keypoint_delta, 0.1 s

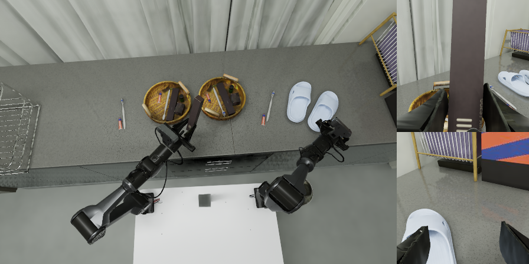R 567 856 324, 75 20 63, 63 8 -78, 59. L -54 760 302, 66 1 75, 75 0 -66, 27. Camera 1017, -3 94 33, 100 3 0

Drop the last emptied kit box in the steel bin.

R442466557423509532462520562 L500500500496500503503500497
